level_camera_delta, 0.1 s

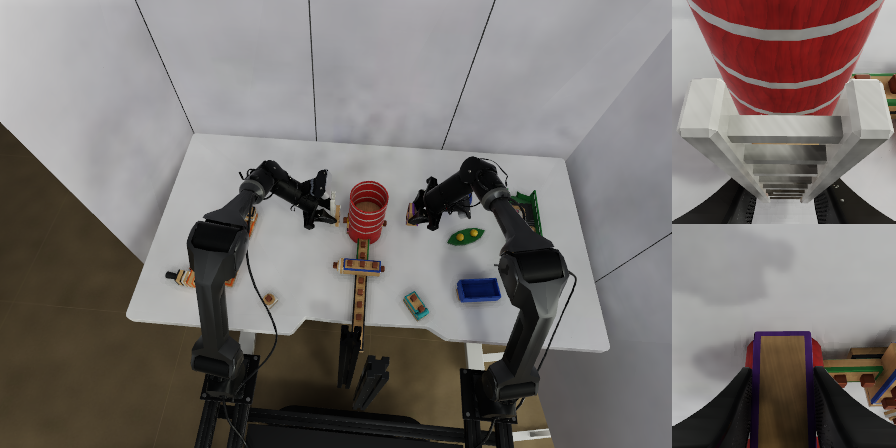R 208 892 533, -49 87 4, -10 -1 -100, 31. L -4 919 550, 71 70 -6, -10 1 -100, 31. Camera 993, 1 87 49, 100 -1 0

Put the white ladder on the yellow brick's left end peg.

R501502501501500499469 L503501500499500500469
